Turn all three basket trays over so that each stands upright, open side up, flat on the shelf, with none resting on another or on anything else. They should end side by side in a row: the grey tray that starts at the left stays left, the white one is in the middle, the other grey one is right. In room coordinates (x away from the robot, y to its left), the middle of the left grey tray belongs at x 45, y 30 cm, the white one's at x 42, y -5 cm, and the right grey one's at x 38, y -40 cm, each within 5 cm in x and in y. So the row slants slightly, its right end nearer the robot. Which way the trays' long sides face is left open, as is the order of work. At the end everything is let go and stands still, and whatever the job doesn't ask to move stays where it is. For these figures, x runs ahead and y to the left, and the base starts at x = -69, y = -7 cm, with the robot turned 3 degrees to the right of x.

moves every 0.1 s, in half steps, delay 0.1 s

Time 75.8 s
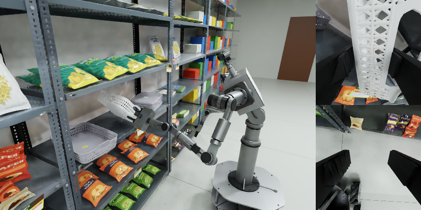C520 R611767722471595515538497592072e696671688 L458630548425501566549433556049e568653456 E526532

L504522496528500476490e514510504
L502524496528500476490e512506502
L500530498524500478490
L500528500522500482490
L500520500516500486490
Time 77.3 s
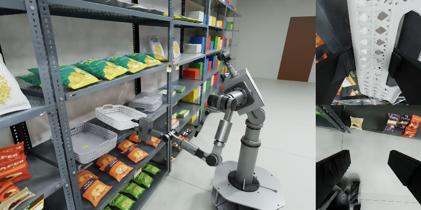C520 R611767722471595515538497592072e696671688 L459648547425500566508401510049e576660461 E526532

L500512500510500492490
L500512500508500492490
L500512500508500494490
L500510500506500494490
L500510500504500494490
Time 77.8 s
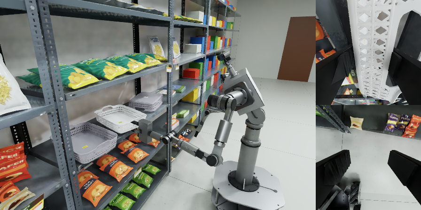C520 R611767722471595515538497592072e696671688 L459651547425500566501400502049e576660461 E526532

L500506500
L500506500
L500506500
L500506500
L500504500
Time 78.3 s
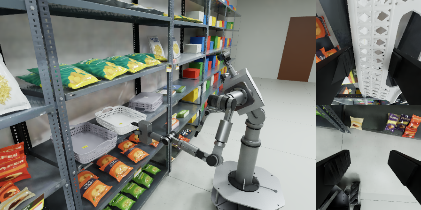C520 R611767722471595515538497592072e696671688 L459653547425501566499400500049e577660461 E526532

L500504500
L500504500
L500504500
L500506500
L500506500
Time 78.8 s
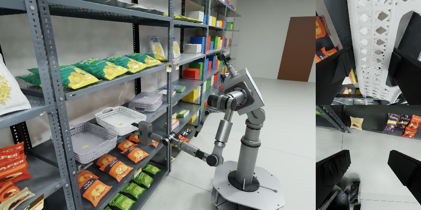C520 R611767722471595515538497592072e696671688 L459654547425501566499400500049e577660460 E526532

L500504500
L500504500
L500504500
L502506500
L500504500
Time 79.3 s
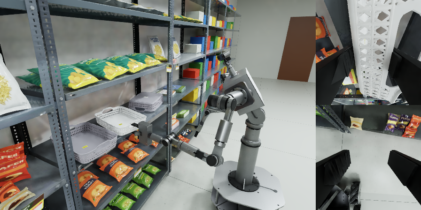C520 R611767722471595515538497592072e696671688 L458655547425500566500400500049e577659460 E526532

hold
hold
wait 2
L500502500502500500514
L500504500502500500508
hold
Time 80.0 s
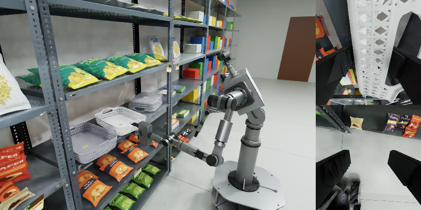C520 R611767722471595515538497592072e696671688 L458654548425499566500400499058e576659460 E526532

hold
hold
hold
L510500492
L518500484
L522500482
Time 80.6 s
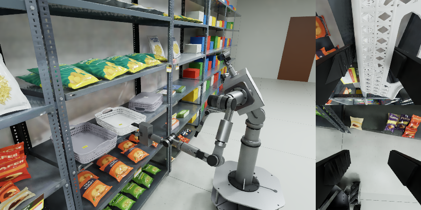C520 R611767722471595515539497592072e696671688 L460655547425499566500400499058e578659459 E526532

L522502482
L518502482
L520502482
L520500482
L520500482
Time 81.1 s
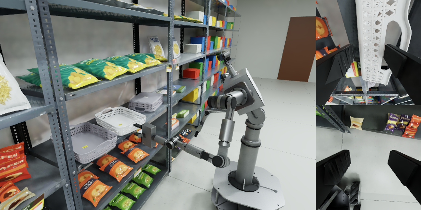C520 R611767722471595515539497592072e696671688 L465655542425499566500400499058e583656453 E526532

L522500482
L520502482
L544476511504506504500
L569448543506510506500
L577442551510516510500
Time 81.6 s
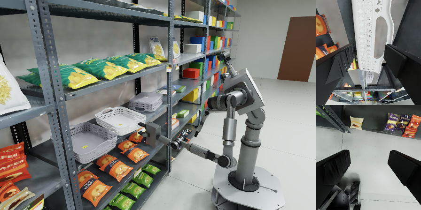C520 R611767722471595515539497592072e696671688 L474650541427496568502400497058e588652448 E526532

L577438551516522516500
L579448553512524514500
L579448553512524514500
L577442553514522516500
L577444553512522516500
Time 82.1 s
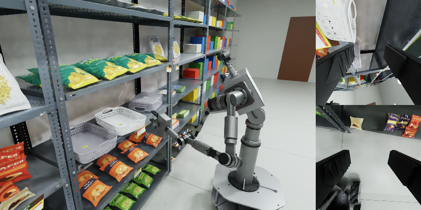C520 R611767722471595515539497592072e696671688 L495633556444477580514403482058e586645443 E526532

L577442551514524516500
L577442553514524514500
L542468530506512508500e490508510
L508492506e504508506
hold
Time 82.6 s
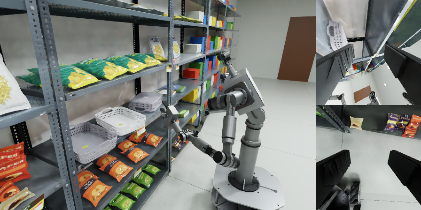C520 R611767722471595515539497592072e696671688 L512620567462463585521407469058e580643443 E526532

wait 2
L500502502e498502502
L498506510498500498500e498508508
L492510520496500496500e498518514
L490512528494500496500e494526524
L488514536490500496500e494532530
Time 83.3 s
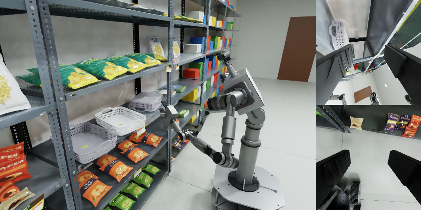C520 R611767722471595515539497592072e696671688 L511622570461466585519406472058e580646445 E526532

L487516544488502494500e490536538
L483514548490500494500e489540546
L483514550488500494500e487542552
L485514554486500490500e485542558
L483512554486498492500e483542564
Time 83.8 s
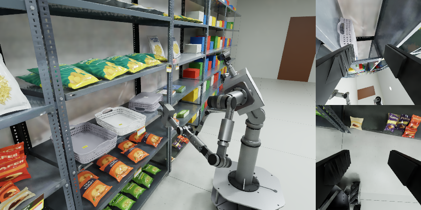C520 R611767722471595515539497592072e696671688 L507627582459480589512402484058e577656457 E526532

L485508554486500492500e479538568
L487506552486502490500e477534572
L487502548488500492500e477530574
L491500546488498492500e477524574
L493498542488500492500e475520572
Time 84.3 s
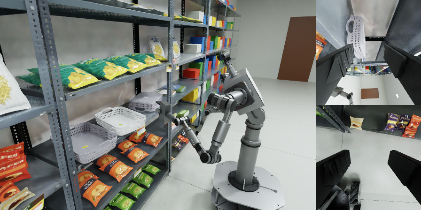C520 R611767722471595515539497592072e696671688 L502632596457499590503400500057e572665475 E526532

L494496538488500492500e475514570
L498494532488500492500e477510566
L500492528490500492500e481506560
L500492524492500494500e483502550
L502492518494500496500e486500540
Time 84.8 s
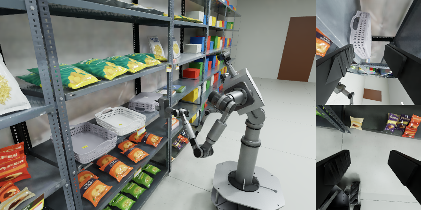C520 R611767722471595515539497592072e696671688 L501633605457513589494401512057e566669492 E526532

L502494512e492500528
L502496508498500498500e496500516
Le496500508
hold
hold
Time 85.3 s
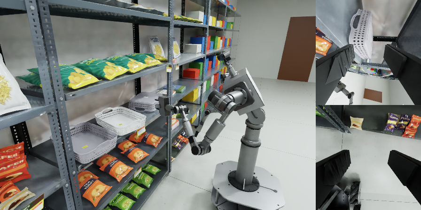C520 R611767722471595515539497592072e696671688 L501632607457517589492401515057e564669499 E526532

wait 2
L488502502e498500508
L458506507498496504500e494500526
L424510513498492504500e491500550
L406516523498494502500e487496572
L402520531e487492584
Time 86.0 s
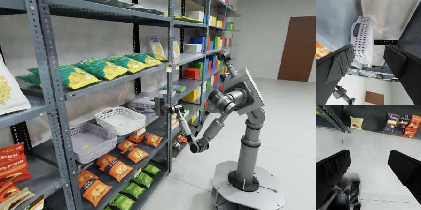C520 R611767722471595515538497592072e696671688 L490634609454518587494402517057e563668506 E526532

L412524541e487486588
L433524553504502496500e489482586
L455520557504506494500e491478578
L475514550504506496500e493480560
L488506534e498488536
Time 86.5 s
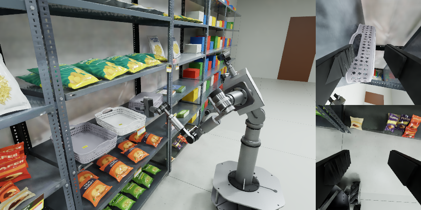C520 R611767722471595515538497592072e696671688 L471641621456518588493402516057e560664527 E526532

L498504514e498496514
hold
hold
hold
hold
L494506508500500498515
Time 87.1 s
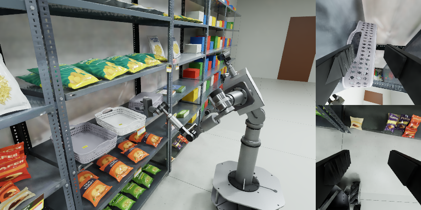C520 R611767722471595515539497592072e696671688 L471642624457517589492401515057e559663531 E526532

L486512518502500498515
L486514520
L490510514
L490504518
L488504524
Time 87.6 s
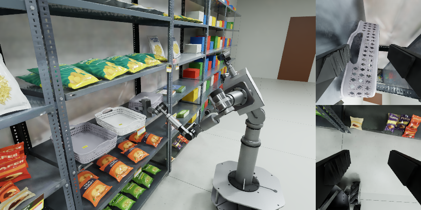C520 R611767722471595515538497592072e696671688 L467644628457517589492401515072e558661533 E526532

L490502524
L490500524
L488500526
L488500526
L490502522
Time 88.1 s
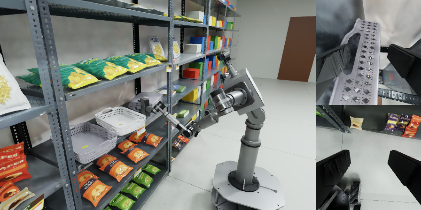C520 R611767722471595515538497592072e696671688 L464645635457517589491401514072e556658537 E526532

L490502522
L490502522
L490500520
L492500518
L492500516
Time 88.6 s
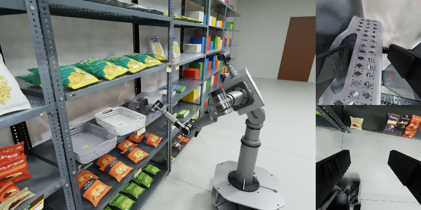C520 R611767722471595515538497592072e696671688 L461645640457517589491401515072e553655540 E526532

L494500514
L494500514
L494500512
L496500510
L496500510
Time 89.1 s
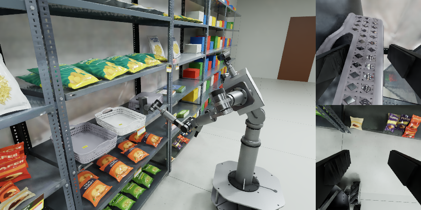C520 R611767722471595515538497592072e696671688 L460645644457517589491401515072e552652542 E526532

L496500510
L496502508
L498502506
L498500504
L498484502512500512500
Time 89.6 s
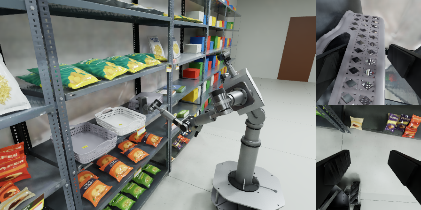C520 R611767722471595515538497592072e696671688 L459646646457517589491401515072e551651543 E526532

L500470502526500522500
L502488498516500510500
hold
hold
hold
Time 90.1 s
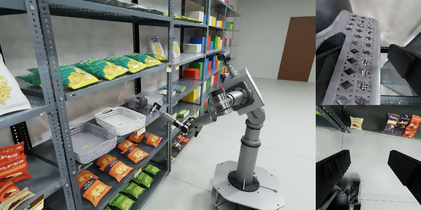C520 R611767722471595515539497592072e696671688 L459642647457503590501400504072e552653542 E526532

hold
L500500500500500500460
L500500500500500500460
L500500500500500500460
L500500500500500500460
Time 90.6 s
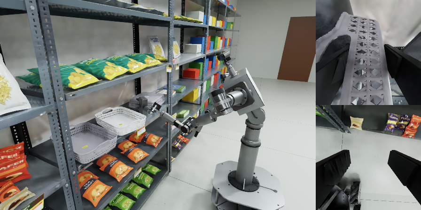C520 R611767722471595515539497592072e696671688 L459642647457503590501400504049e552653542 E526532

L500500500500500500460
hold
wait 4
L500484500
L500468500
L512470492500492502490
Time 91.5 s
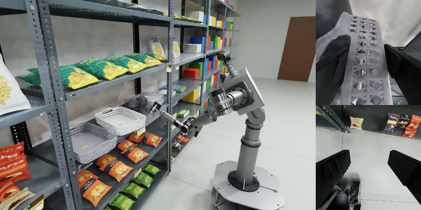C520 R611767722471595515539497592072e696671688 L459640646456503590501400504049e553654542 E526532

L526476482502482504490
L532478484504484518490
L530480488504488532490
L528474484504488534490
L530464484506490532490
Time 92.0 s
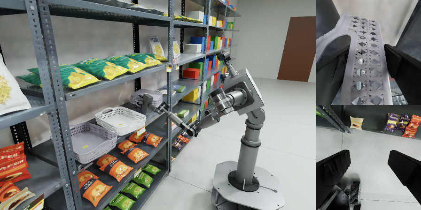C520 R611767722471595515539497592072e696671688 L465632642445491583519402502049e563660541 E526532

L532462484506490532490e514522466
L532466482506488532490
L532470484504490534490
L532472484502490534490
L532476482502488534490
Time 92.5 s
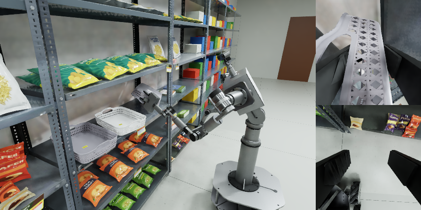C520 R611767722471595515539497592072e696671688 L473621637443468576550413500049e567665533 E526532

L532478482502488532490
L532480484500488534490
L532480484500488534490
L528488486498490530490
L522492488498492526490
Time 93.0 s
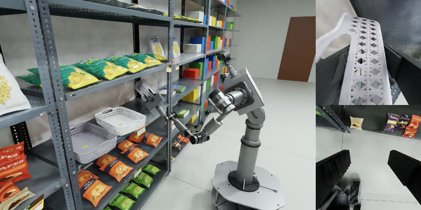C520 R611767722471595515539497592072e696671688 L481614632448448568575434506049e566667526 E526532

L518494492498494522490
L518494492498492524490
L522494488498488528490
L516496492498492520490
L516500494496492522490
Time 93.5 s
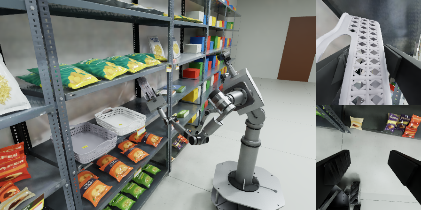C520 R611767722471595515539497592072e696671688 L486612629456437565588454514049e564666523 E526532

L522500488494488530490
L522502490494488532490
L520506492494488534490
L518508492492488534490
L518510492490486532490
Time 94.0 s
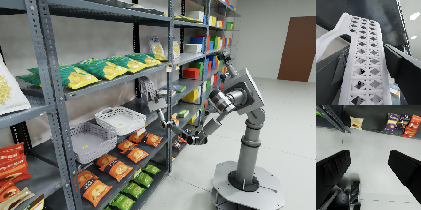C520 R611767722471595515539497592072e696671688 L492612626469429564595483526049e561665521 E526532

L516514496488486532490
L516518496488488532490
L514520498488486532490
L512522500486486532490
L510516500484488530490
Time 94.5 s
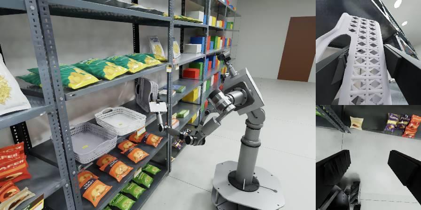C520 R611767722471595515539497592072e696671688 L497616625483429569591516538049e557664519 E526532

L510510500484486530490
L512510502484486530490
L510512504484488530490
L510514506484486530490
L510516506482486530490
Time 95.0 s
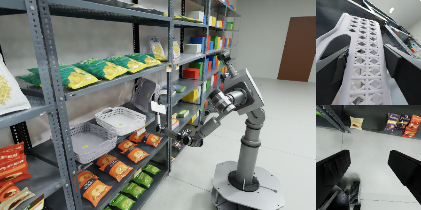C520 R611767722471595515539497592072e696671688 L500620625494437578576547544049e553662514 E526532

L510520508480488528490
L510522510480486528490
L510524510482486528490
L510524510482488524490
L508516506486492516490
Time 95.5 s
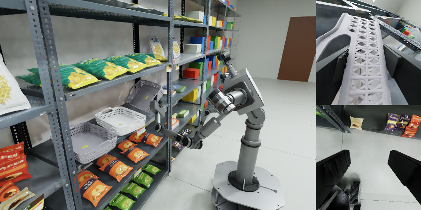C520 R611767722471595515539497592072e696671688 L503625628499451587555573541049e551661508 E526532

L508516504488494514490
L508524510486492518490
L510524510486490518490
L508524510486492516490
L508526508486492516490
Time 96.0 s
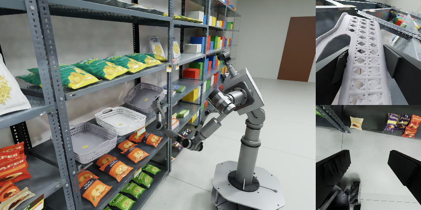C520 R611767722471595515539497592072e696671688 L505631631498463593539585534049e551661504 E526532

L508526508486492516490
L508516506490496512490
L506518506490494510490
L506524508486492512490
L508526510486492514490
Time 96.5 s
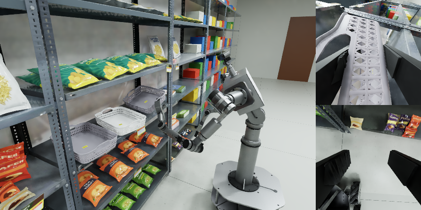C520 R611767722471595515539497592072e696671688 L506637633496475597527593526049e551661501 E526532

L506522506490494512490
L504522506488496512490
L504524508486494512490
L504522506488494512490
L506520504488496512490
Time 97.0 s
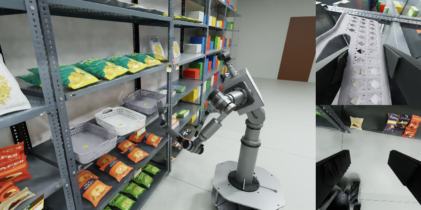C520 R611767722471595515539497592072e696671688 L507643635492486599515598515049e550660498 E526532

L504514504492498508490
L502512502494500506490
L500516500490500508490
L500516500490500508490
L500514500492500508490
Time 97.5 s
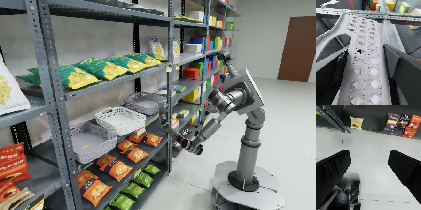C520 R611767722471595515539497592072e696671688 L508648635491494599508599507049e548658496 E526532

L500514500494500508490
L500512500494500506490
L500510500494500506490
L500508500494500506490
L500508500
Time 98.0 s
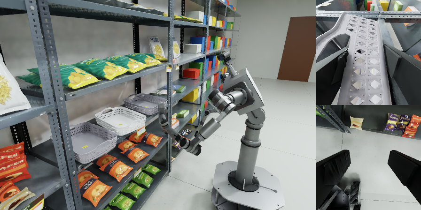C520 R611767722471595515539497592072e696671688 L508651635491500600502600501049e546656495 E526532

L500508500
L500508500
L502506500
L500506500
L500506500
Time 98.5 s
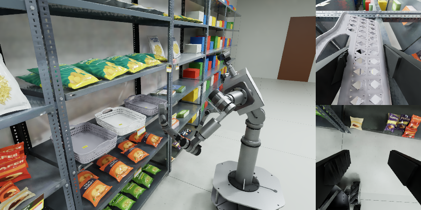C520 R611767722471595515539497592072e696671688 L508653635491501600501600499049e546656495 E526532

L500506500
L500506500
L500504500
L500504500
L500506500
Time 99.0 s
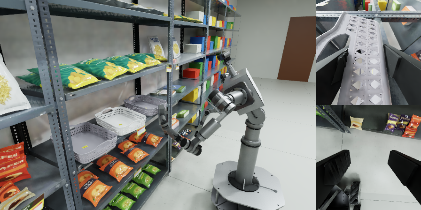C520 R611767722471595515539497592072e696671688 L508654635491501600501600499049e546657495 E526532

L500506500
L500506500
L500506500
L500506500
hold
